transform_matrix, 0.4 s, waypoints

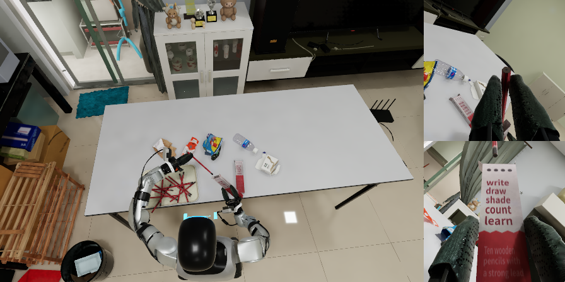R 306 -100 116, 77 39 50, -6 -74 67, 42. L 397 71 297, 52 -86 2, -67 -39 63, 6. Camera -101 -13 1185, 54 -2 -84, -3 -100 0
right matrix: -0.635 -0.060 0.770 0.306 0.548 -0.738 0.394 -0.100 0.545 0.672 0.502 0.116; gripper: 0.042
left matrix: 0.533 -0.669 0.517 0.397 0.340 -0.391 -0.856 0.071 0.775 0.632 0.019 0.297; gripper: 0.006

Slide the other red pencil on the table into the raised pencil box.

right matrix: -0.634 -0.061 0.770 0.306 0.549 -0.738 0.393 -0.100 0.544 0.673 0.502 0.116; gripper: 0.000
left matrix: 0.530 -0.669 0.521 0.372 0.334 -0.400 -0.853 0.018 0.779 0.627 0.011 0.240; gripper: 0.001
